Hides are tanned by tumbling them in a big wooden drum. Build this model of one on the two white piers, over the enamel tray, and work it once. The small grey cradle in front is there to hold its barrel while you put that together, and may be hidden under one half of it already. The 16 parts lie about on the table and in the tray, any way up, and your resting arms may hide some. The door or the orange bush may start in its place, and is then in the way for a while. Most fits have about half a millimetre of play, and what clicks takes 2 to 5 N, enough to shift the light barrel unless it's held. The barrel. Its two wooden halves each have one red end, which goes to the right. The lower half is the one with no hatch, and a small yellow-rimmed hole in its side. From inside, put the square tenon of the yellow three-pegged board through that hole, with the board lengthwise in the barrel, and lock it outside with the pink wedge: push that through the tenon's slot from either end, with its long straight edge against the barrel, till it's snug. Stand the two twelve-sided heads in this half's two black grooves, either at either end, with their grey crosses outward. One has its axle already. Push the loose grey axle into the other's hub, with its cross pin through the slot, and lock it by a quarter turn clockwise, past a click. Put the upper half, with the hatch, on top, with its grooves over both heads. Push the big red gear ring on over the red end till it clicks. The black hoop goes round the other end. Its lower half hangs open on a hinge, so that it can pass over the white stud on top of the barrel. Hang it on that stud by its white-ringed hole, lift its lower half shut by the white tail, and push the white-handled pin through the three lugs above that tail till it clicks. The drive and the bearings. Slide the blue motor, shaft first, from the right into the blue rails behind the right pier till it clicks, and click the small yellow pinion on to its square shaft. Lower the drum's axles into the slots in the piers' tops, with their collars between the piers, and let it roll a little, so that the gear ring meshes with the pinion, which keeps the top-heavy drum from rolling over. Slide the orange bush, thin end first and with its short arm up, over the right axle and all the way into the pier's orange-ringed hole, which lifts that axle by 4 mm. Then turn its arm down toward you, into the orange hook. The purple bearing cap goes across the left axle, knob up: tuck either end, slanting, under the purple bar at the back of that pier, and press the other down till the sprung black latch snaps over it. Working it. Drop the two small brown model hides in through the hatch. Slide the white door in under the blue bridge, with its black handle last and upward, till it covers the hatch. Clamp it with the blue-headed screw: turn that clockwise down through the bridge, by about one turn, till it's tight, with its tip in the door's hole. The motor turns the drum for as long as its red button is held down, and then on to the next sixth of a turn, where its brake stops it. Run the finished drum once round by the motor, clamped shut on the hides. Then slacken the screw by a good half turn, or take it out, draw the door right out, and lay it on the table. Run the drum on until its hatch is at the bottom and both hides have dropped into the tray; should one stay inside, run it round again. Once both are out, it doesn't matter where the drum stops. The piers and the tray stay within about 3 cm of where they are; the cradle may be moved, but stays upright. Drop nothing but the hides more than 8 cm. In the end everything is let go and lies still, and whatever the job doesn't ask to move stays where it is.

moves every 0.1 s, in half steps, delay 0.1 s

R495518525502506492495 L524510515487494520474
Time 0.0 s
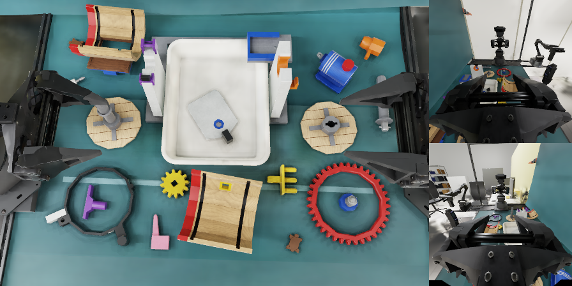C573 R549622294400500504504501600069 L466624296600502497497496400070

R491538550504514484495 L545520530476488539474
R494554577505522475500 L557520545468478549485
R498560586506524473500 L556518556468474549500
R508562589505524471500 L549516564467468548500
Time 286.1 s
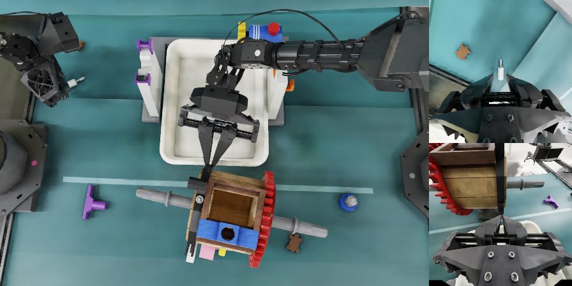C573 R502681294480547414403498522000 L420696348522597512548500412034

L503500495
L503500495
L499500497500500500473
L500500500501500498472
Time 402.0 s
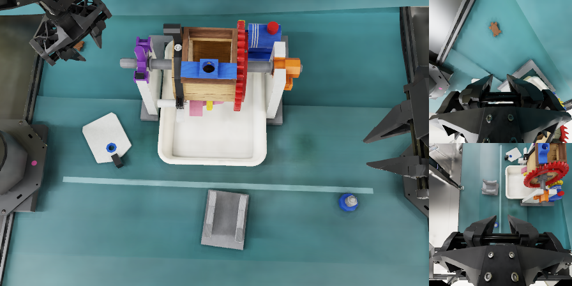C573 R561635288441581503503499600030 L439675357507600506570491570036

R498510499 L454536550492436507500
R498504499 L446546557493442505500
L436554565495450504500
L440550563499468502500
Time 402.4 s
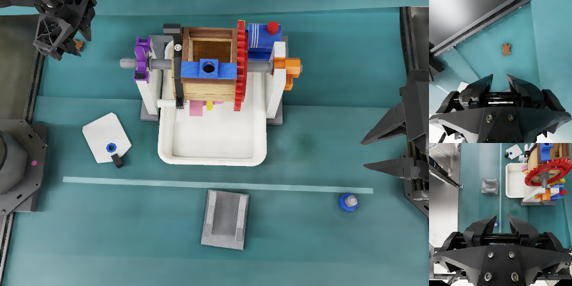C573 R560637288442582503503499600030 L430685366501600500539499592036

L448538556502484501500
L472516535
L490500518
L501490510
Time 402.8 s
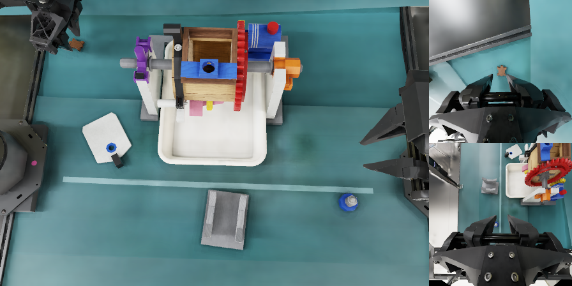C573 R560637288443582503503499600030 L421693373500600499528501596036

L503490506
L503488506
L504490505
L504490502
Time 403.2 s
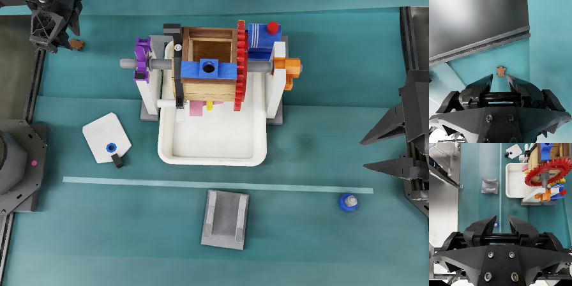C573 R560637288443582503503499600030 L421693374500600500528500596036

L504492502
L502494501
hold
hold
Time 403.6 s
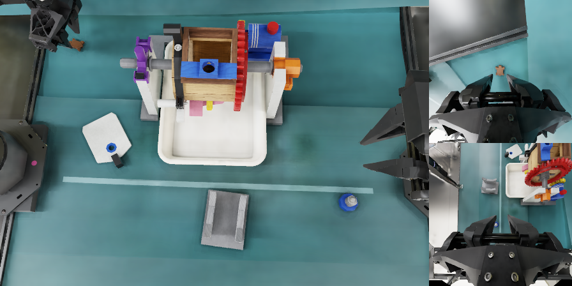C573 R560637288443582503503499600030 L421691374501600501528499596036

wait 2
L503510499500504500500
L504518500
L505524498500506500500
L505526496
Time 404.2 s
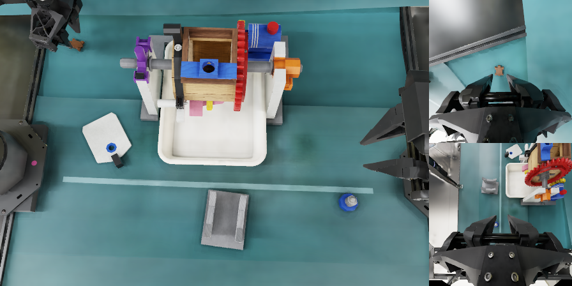C573 R560637288443582503503499600030 L422692375501600502530498595036

L504524493
L501526489
L500528488
L498526487
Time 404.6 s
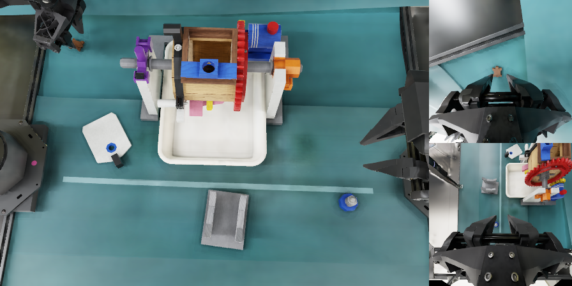C573 R560637288443582503503499600030 L423694376501600503531497595036

L497522485
L497516485
L497514485
L497514485
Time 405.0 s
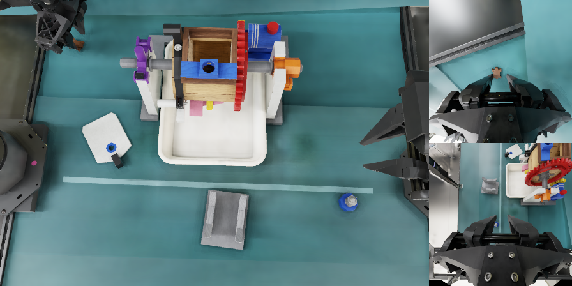C573 R560637288443582503503499600030 L423696376502600503531497595036

L497514485
L496512486
L498510487
L498510487
L497510489496502500472
L498510487496502500472
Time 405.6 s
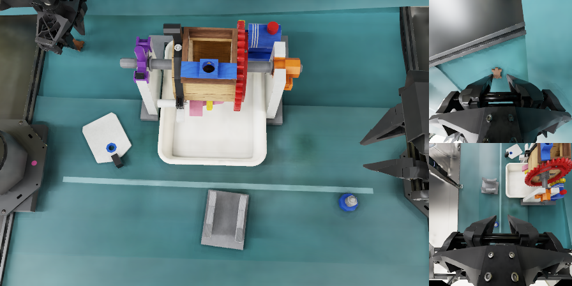C573 R560637288443582503503499600030 L423696376501600503532497595031

L498510492497500501483
L498510492
L498510492
L497510494
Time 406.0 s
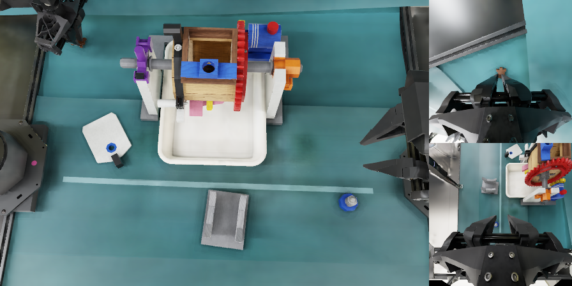C573 R560637288443582503503499600030 L423696376502600502533497595008

L497510494
L497510494
L497510494
L497510494
L497510494
L497510494
L497510494
L497510494
L497510494
L497510494
L497510494497498501518
L497510494497498501518
L498510492497500501512
L496510491
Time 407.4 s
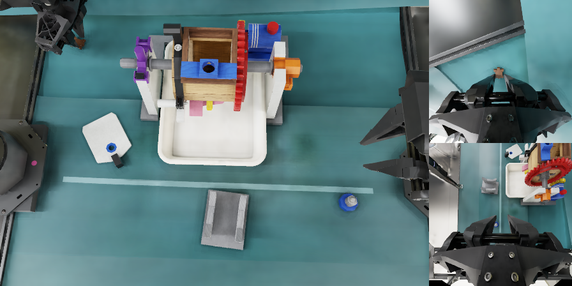C573 R560637288443582503503499600030 L423696376502600503533496594024

L495510488
L495510488
L495510488
L496488491495498502512
L496466491497500501512
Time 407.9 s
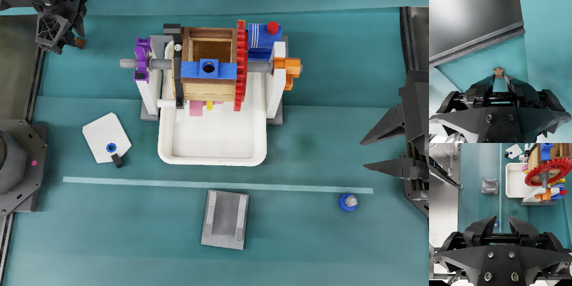C573 R560637288443582503503499600030 L423696376502600503533497594027

L498448495498500499507
L503434504
L504452509
L503472511
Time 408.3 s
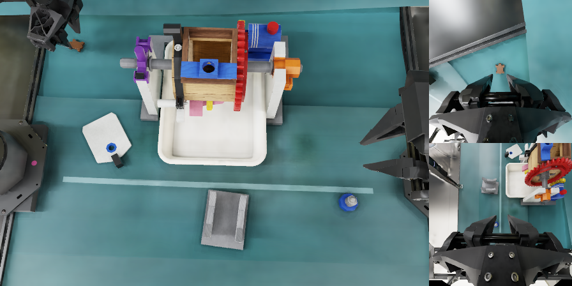C573 R560637288443582503503499600030 L422689374501600500533500594036

L503486511
L504488509
L501488510
L502492508
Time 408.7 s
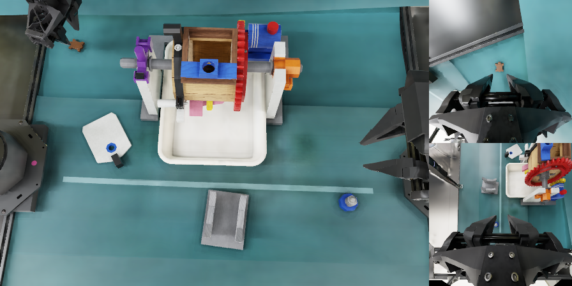C573 R560637288443582503503499600030 L423687374501600501533499594036

L501496503
L501498503
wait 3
L497518496499502502500
L496530495
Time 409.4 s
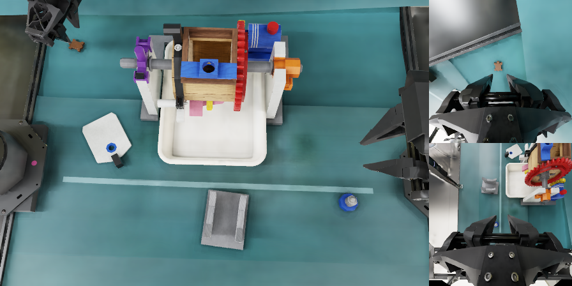C573 R560637288443582503503499600030 L423687375502600502533498594036

L493540492
L492544486
L492534486495502504500
L492530486494502503500
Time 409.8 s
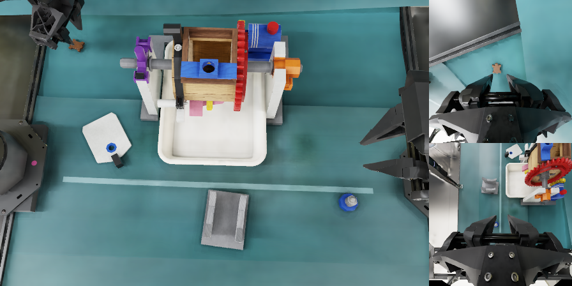C573 R560637288443582503503499600030 L423690376502600503533496594036

L493530484494502503500
L494532485
L493532487
L494530485
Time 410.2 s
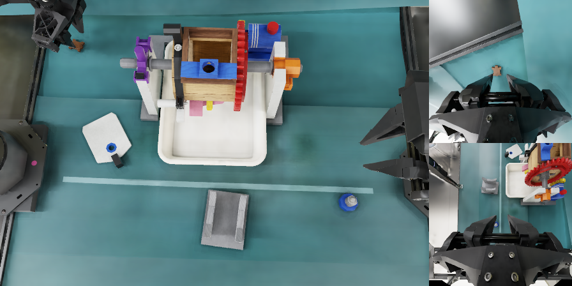C573 R560637288443582503503499600030 L423693376502600503534497594036

L494528485
L493522484
L493518484
L493514484
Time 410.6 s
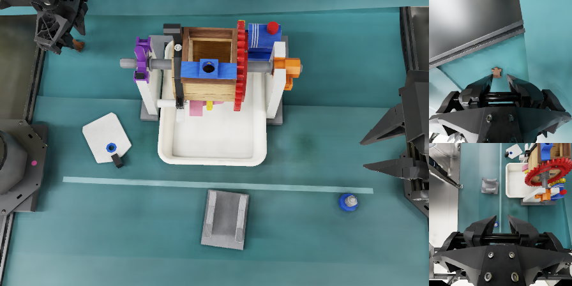C573 R560637288443582503503499600030 L423695376502600503534497594036

L493514484
L493514484
L493514484
L493512487
L494510490
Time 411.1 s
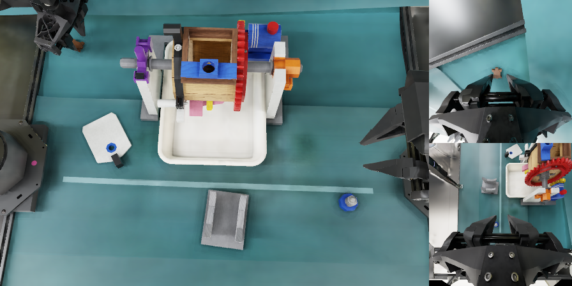C573 R560637288443582503503499600030 L423696376502600503534497594036

L496508491497500501472
L496508491497500501472
L497508494497500501483
L498508495
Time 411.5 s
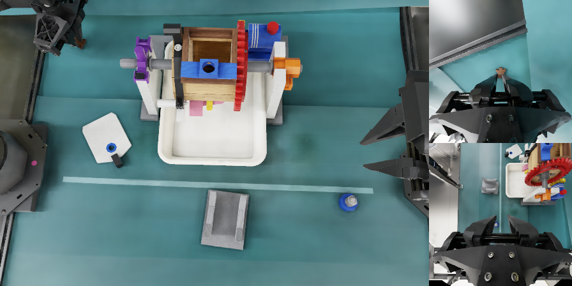C573 R560637288443582503503499600030 L423696375502600502535497594010

L498508495
L498508495
L497508496
L498508495
L498508495
L496508495
L498508495
L498508495
L498508495
L498508495
L498508495
L496508495497498501518
L496508495497498501518
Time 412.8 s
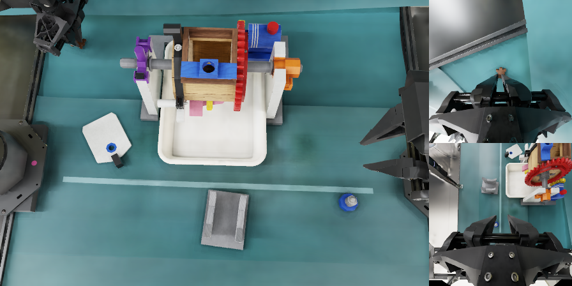C573 R560637288443582503503499600030 L423696375502600502535497594011

L498508495497500501512
L497506494
L497504496
hold
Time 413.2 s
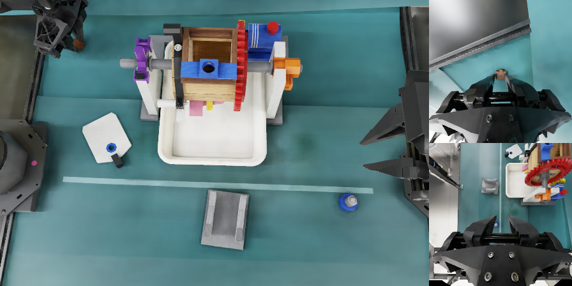C573 R560637288443582503503499600030 L422697374501600501535499594025

hold
L500478500500500500512
L501456503503500499512
L502436505504500497507
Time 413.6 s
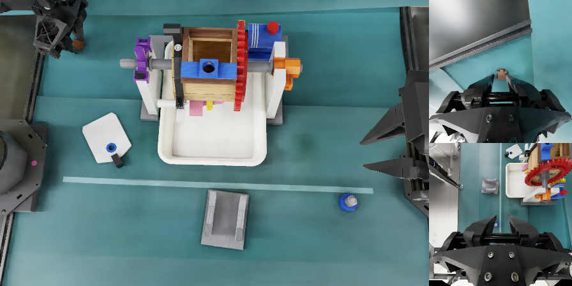C573 R560637288443582503503499600030 L422696373501600500535500594033

L505428512505500498500
L506446515505500498500
L506468515505500498500
L506482515505500498500
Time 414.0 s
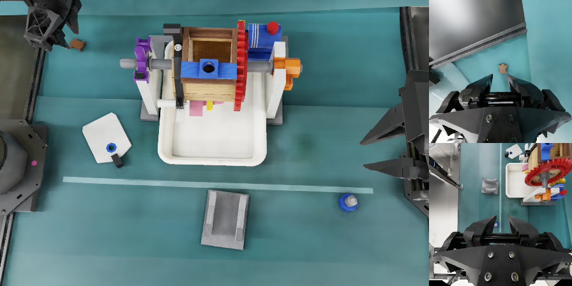C573 R560637288443582503503499600030 L422689372501600499535501594037

L506484515505500498500
L506484515505500498500
L505488512
L503492506
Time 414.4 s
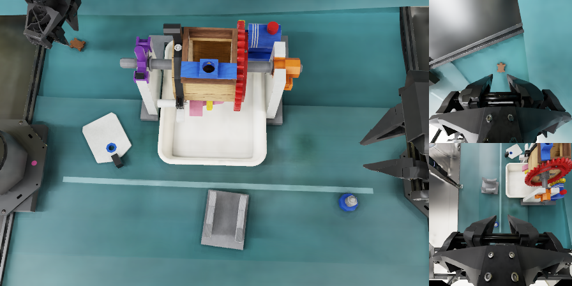C573 R560637288443582503503499600030 L422687374501600501535499594037

L503496504
hold
hold
hold
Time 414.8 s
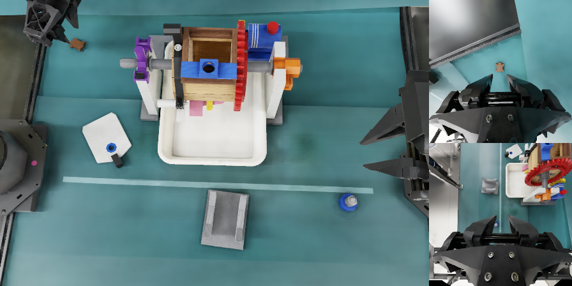C573 R560637288443582503503499600030 L422686375501600502535498594037

hold
L503478479
L504456456500502500500
L501438428501514503500
L497434407498526504500
L496462429498546504500
